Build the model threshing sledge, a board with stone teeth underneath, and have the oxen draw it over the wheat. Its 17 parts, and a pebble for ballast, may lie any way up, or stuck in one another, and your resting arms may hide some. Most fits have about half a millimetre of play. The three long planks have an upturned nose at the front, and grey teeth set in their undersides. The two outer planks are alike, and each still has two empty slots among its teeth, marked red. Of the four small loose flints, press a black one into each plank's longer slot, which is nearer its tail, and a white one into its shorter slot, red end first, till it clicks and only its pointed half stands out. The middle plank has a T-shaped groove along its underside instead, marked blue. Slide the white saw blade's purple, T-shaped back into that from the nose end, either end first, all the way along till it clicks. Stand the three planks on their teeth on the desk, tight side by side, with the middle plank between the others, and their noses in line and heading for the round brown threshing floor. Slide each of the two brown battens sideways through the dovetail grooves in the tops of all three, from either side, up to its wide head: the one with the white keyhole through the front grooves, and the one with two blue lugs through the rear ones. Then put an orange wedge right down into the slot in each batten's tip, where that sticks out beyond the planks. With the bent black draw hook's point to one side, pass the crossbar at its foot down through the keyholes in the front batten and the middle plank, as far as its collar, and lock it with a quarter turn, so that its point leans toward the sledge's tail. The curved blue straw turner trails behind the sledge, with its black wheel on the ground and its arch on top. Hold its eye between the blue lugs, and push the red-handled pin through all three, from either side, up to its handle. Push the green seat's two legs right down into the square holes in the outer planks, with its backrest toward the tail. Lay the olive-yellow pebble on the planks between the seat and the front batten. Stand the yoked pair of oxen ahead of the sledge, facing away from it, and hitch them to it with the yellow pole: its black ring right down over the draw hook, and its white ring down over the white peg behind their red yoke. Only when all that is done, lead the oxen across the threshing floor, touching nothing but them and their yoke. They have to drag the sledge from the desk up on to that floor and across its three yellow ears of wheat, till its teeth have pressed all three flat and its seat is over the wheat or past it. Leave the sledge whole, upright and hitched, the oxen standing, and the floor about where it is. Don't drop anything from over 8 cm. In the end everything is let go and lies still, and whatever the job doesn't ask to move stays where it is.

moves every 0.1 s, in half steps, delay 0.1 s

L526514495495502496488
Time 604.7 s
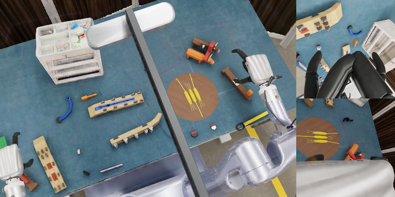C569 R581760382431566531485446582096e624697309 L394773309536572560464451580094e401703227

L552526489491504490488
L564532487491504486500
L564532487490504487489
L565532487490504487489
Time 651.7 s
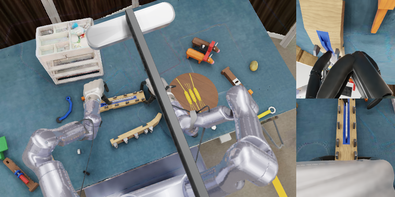C569 R497811373433571481472499596044e576730333 L461806370566575504473519594054e431707297

L519500501
L522500500
L524500499
L527500498
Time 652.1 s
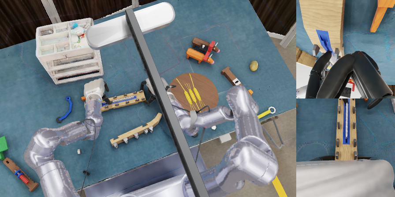C569 R497811373433571481472499596044e576730333 L461806371565576505472518594054e432707298

L531502497
L529502499
L527502496498502495500
L526502495498502495500
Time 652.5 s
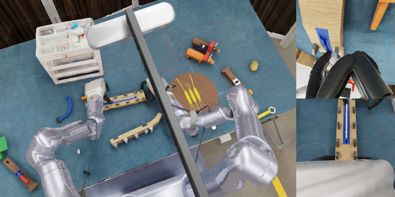C569 R497811373433571481472499596044e576729333 L462806371565576505471518594054e433707298

L521502496
L521502496
L521502496
L521502496
L521502496
L519502497
L519502497
L519502495
L519502495
L519502497
L519502497
L521502496
L524502494
L526502493
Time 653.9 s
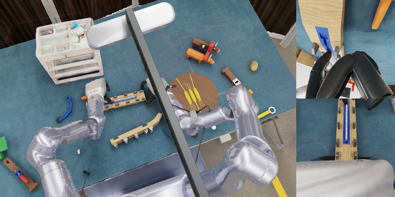C569 R497811373433571481472499596044e576729333 L462806371565576505471518594054e433707298

L528502494
L528502494500504496500
L528502494498504495500
L526504493498504495500
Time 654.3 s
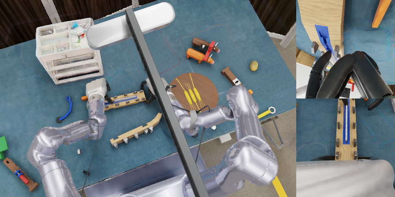C569 R497811373433571481472499596044e576729333 L463805371565576506471518594054e434707299

L522504494498504495500
L522504494498504495500
L522504494
L522504494
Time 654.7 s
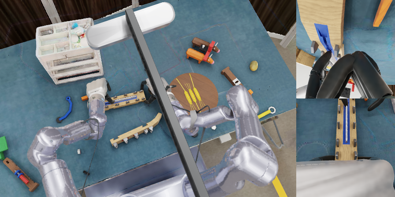C569 R497811373433571481472499596044e576729333 L463806371565576506471518594054e434707299

L522504494
L522504494
L522504494
L522504494
L522502494
L522502494
L525504493
L526504493
L526504493
L526504493
L517500494500502496500
L509498495
L500496496499502497500
L493496497500500500500
R500500500500500500514 L485474500
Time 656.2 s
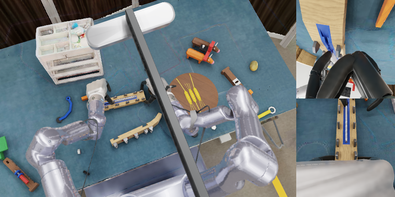C569 R497811372433571480471499596044e576729333 L465806370566575504472519594054e432705298

R503500503 L469450503
R503500503500502500510 L463438507
R503500503 L468440509
R505500504 L475450507
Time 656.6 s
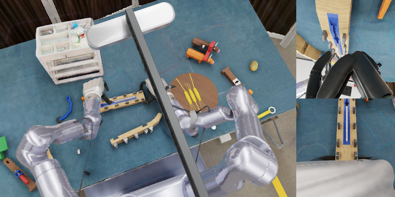C569 R497811372433571480471500596046e576729333 L461797368566575504472520594054e428699298

R505500504501500498510 L482470508
R505498504501500498510 L488486508
R507500505500502500507 L491494507
R508500507 L493494508
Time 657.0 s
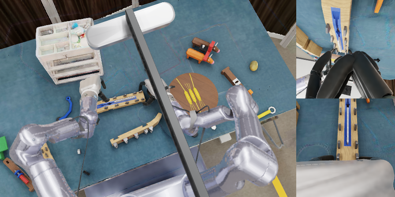C569 R496811372432571479471500596053e576729334 L460793369566575504472519594054e427695297

R515492510 L493494508
R521484513 L491494507
R525484514 L491494507
R519492512 L491494507
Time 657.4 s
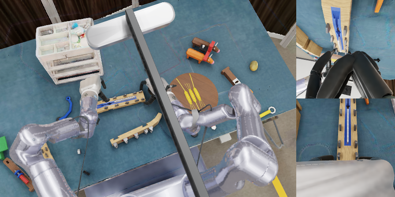C569 R498808372432570479470500595053e578728334 L460793369566575504472519594054e427695297

R517494511 L491494507
R518492509 L491494507
R519490512 L494496504
R521490513 L497498503
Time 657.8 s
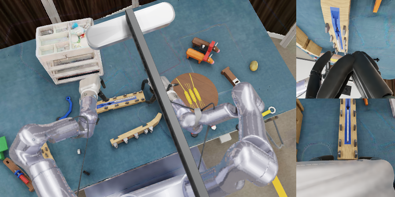C569 R499807373432570479470500596053e579726335 L459793369566575505472519594054e427695297

R519490512
R515494510
R512498509
R510500508
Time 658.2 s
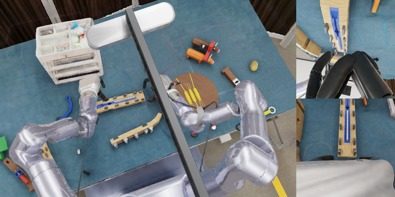C569 R501805373432570479470500596053e581725335 L459793369565575505472518594054e427695297

R510500508
R510500508
R507500505
R505500504
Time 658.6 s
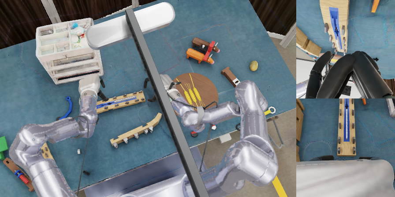C569 R502805374432571480471500596053e581725335 L459793369565576505471518594054e427695297

hold
hold
hold
hold
L511500483506496507488
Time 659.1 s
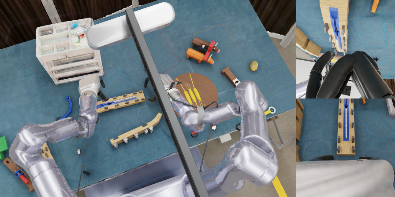C569 R502805374432571480471500596053e581725335 L459793369565576505471518594054e427696298

L525500465514494512488
L542506444508496518495
L541508435502496522500
L543506435501496524500
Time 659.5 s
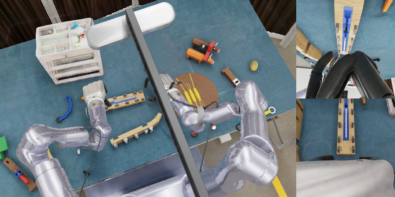C569 R502805374432571480471500596053e581725335 L464792361555582514465507593048e433700300

L540510432492496525500
L539512434483496526500
L531508454486496518500
L530506463485500516500
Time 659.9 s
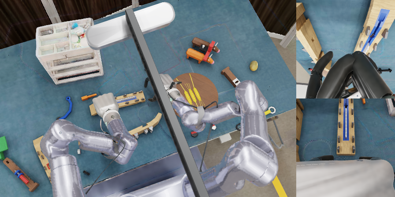C569 R502805374432571480471500596053e581725335 L471794348538592508460509591048e446704304

L523506464483502515500
L525504469485502511500
L518504477487502510500
L517502483489504506500
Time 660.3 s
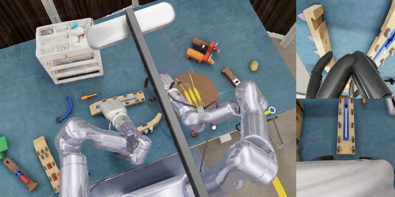C569 R502805374432571480471500596053e581725335 L474795343530595498460515591048e453705305

L515502484487504506500
L513502488490502504500
L513502488490502503500
L512502486490504504500
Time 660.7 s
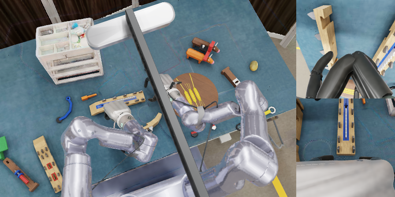C569 R502805374432571480471500596053e581725335 L476795340527596490461520590047e457704306

L513500488490504504500
L513500490492502503500
L509502495
L503502497
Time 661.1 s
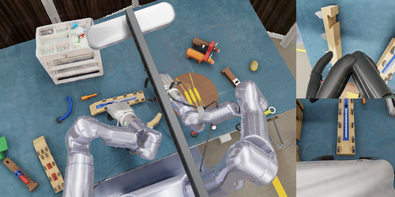C569 R502805374432571480471500596053e581725335 L478795339525596486462523589047e459704306

hold
hold
L510510476
L519518458498502499500
L520522454
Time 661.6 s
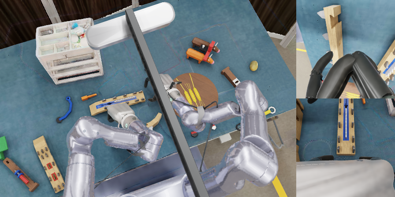C569 R502805374432571480471500596053e581725335 L480797335526596486462524589047e460705306

L510512476
L507516488
L507520492
L509522488e520502499
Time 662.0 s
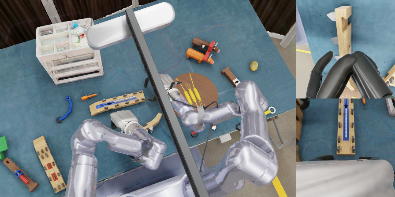C569 R502805374432571480471500596053e581725335 L482801331526596485462524589047e463708305

L507518492e519496501
L504514495
L504514495
L504514495
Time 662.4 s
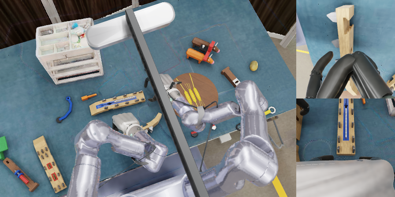C569 R502805374432571480471500596053e581725335 L483803330525596485462524589047e465709305

L503508497
Le507492503
L502504501500502500479e510490502
L501504503500502500479
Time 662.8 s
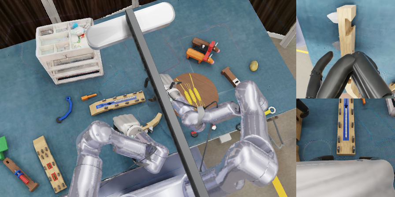C569 R502805374432571480471500596053e581725335 L483805330525595485463524590033e466709304

L499504502500500500484
L500504500500500500491
L501502498500500500483
L499500497500500500485
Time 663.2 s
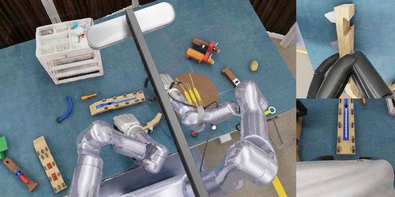C569 R502805374432571480471500596053e581725335 L483805330526596485463524590018e467708305

L499500497500502500485e512486503
L501500498500502500485e514482503
L500500500
hold
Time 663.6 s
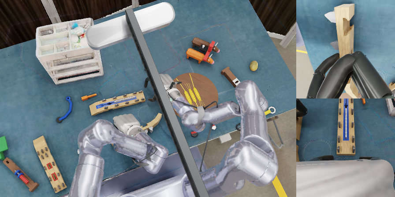C569 R502805374432571480471500596053e581724336 L483805330526596485463524590018e468706305

hold
hold
R493458508489506506500 L498470499
R487414516476514512500 L496440500500498500490
R482404523478516513500 L482442519509490495490
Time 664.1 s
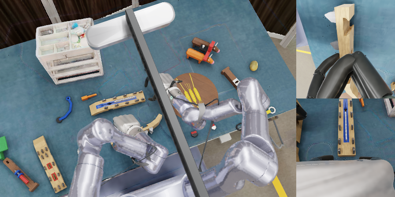C569 R501797376429566478476507597053e582718338 L483800329526595484463525589018e467704306

R485424516480512512500 L471460529516484491490
R487434510481510510500 L464472526514482491490
R488430513481512510500 L464476526514482491490
R487428510478512511500 L460476529517480490490
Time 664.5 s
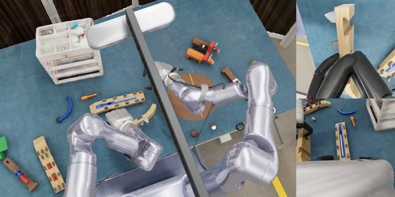C569 R499782379422557476484520597053e583704342 L478793334534594498454519587018e460699307

R490436509481512510500 L464480526514482491490
R496446499481518510500 L458480530517478490490
R503452486479522509500 L452476535523474486490
R512460481479526509500 L445472536523472486490
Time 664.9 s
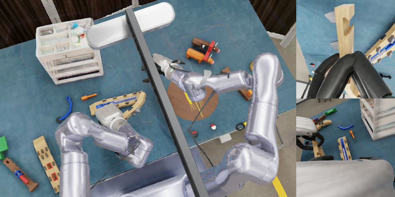C569 R498771378415548478495533594053e584693344 L470789341542589517442513580018e452698306

R515468478481528510500 L445472536521472485490
R518480471482530508500 L460478536522474483490
R520482471483530506500 L476484533521476480490
R516488472483528506500 L500496528520480476490
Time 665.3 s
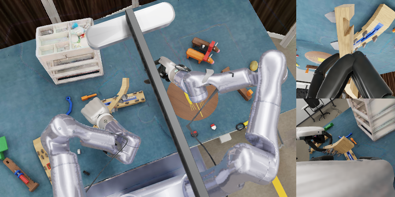C569 R502766373409540492512547588053e584689344 L462785347548579538429510569018e444699305

R509490473484530507500 L513502527519480473490
R495498474486530509500 L528506522518482471490
R484506474487530510500 L534504522516482470490
R471516480491530512500 L543492526512482470490
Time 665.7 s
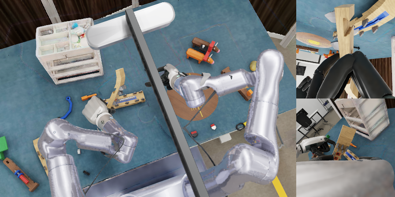C569 R502765369406533511529557577053e580691345 L466785353556562555422516561018e441702303

R461520484494524510500 L545480529509484473490
R467516491498516506500 L534480522506488481490
R476510495499512504500 L527482519503492486490
R480510496500510504500 L524480516501492487490
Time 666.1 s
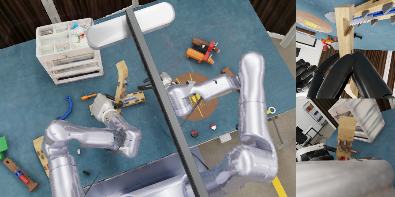C569 R496768367407528523536562570053e571697346 L474782357559551563420526554018e442704303

R482510497500510504500 L522480515500494489490
R486508497499506502500 L516484513501494492490e503506499
R488506497499504502500 L512486513502494494490e503508499
R490506498499506502500 L510492508500496494490
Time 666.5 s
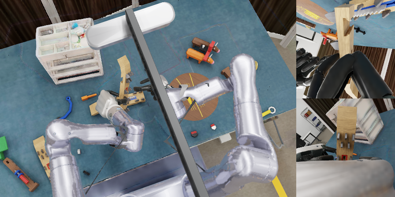C569 R493769367408526528538563568053e567700346 L477778360559547566420531551018e443704303

R490506498499506502500 L510492506500496496490
R490504498 L510490508502496494490
R490504498501504503500 L510488508502498494490
R492502499 L509492506
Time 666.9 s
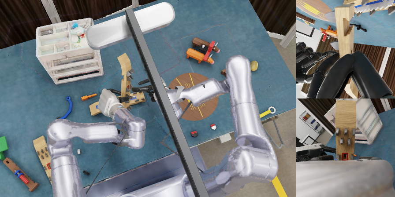C569 R491771366408524532540564566054e564702346 L480777361560544567420534549018e443704304

R494502498 L505494504
L501496503
hold
hold
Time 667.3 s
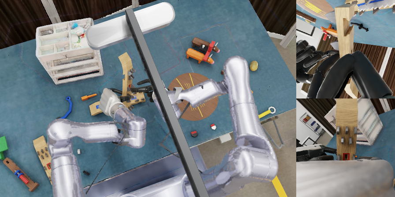C569 R490771366409524533540564566054e562703345 L480776361560544567420534549018e444704304

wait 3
R488504502
R479508504501502503500
R475508503
R482506501
R484504502
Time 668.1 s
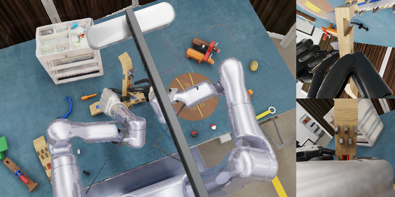C569 R487772368409523534540564566054e560704345 L480776362560544567420534549018e444704304

R484504502
R484504502
R486502503
R489500500499500502492
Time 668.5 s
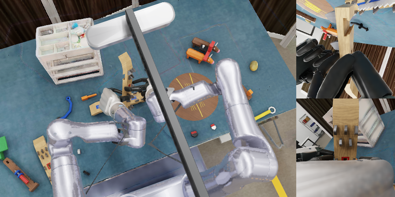C569 R484773368409523534540563566054e558705345 L480776362560544567420534549018e444704304

R494500498499500502492
R494500498499500502487
R496500500499500502490
R496498499499500502460
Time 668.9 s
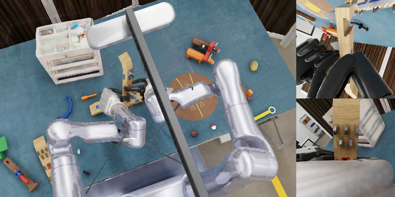C569 R484773368409522534540564566044e557705345 L480776362560544567420534549018e444704304

R500498500500500500461
R500498500500500500461
R500498500499500502461
hold
hold
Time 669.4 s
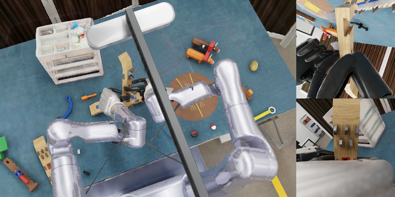C569 R484773368409522534540564566044e558705345 L480776362560544567420534549018e444704304

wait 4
L499502502500498500514
hold
L500502500500500500515
L500502496498500499508
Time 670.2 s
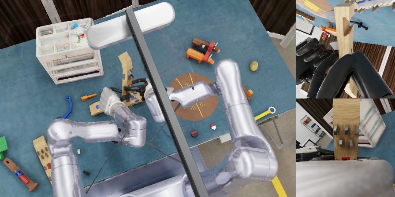C569 R483773368408522534539564566044e558705345 L480776362560543568420534549025e444703304

L500502496498500499505
L497502497
L487494484
L479488477
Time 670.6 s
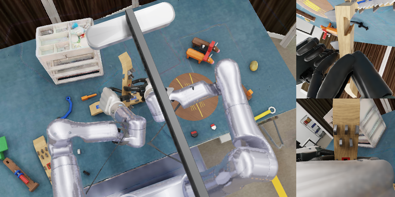C569 R483773368408522534539564566044e558705345 L480775361560543567420535549027e443703303

L475488477
L484496485
L488498487
L488496487
